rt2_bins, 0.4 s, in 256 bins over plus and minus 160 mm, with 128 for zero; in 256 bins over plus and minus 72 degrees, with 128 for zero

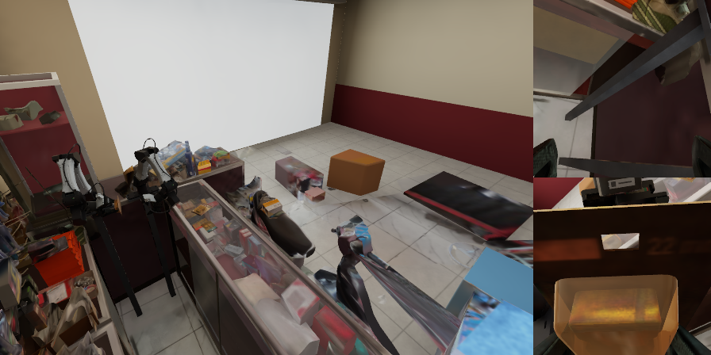R 224 -41 280, -2 92 -40, 81 -22 -55, 58. L 225 113 198, -34 -74 -58, -85 -3 53, 85. Camera 1678 -72 1142, -68 53 -50, 62 79 0

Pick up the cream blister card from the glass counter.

0 113 74 140 98 133 81 209 148 214 98 175 118 118 49
